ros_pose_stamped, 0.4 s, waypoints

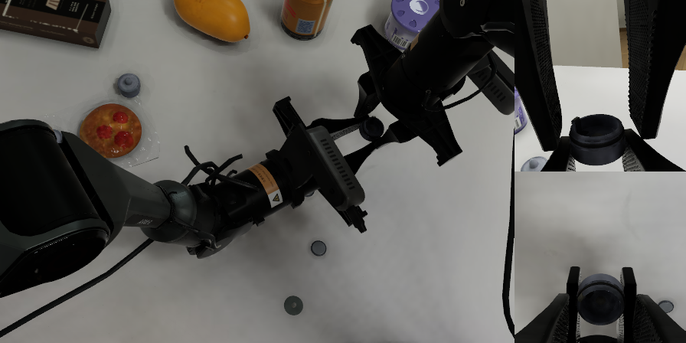R 311 -207 124, 0 14 -99, -85 -52 -7, 34. L 311 -203 97, 52 -85 -6, -85 -52 -7, 25. Camera 3 -6 708, 39 -10 -92, -1 -99 10
right_pose: {position: {x: 0.3105, y: -0.2074, z: 0.1245}, orientation: {x: -0.870, y: 0.488, z: 0.035, w: 0.060}}
right_gripper: {position: 0.0342}
left_pose: {position: {x: 0.3109, y: -0.2026, z: 0.0973}, orientation: {x: 0.623, y: -0.375, z: 0.610, w: 0.315}}
left_gripper: {position: 0.0255}

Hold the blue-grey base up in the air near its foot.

right_pose: {position: {x: 0.3123, y: -0.2101, z: 0.1474}, orientation: {x: -0.870, y: 0.488, z: 0.037, w: 0.057}}
right_gripper: {position: 0.0340}
left_pose: {position: {x: 0.3101, y: -0.1877, z: 0.0946}, orientation: {x: 0.635, y: -0.371, z: 0.603, w: 0.310}}
left_gripper: {position: 0.0040}
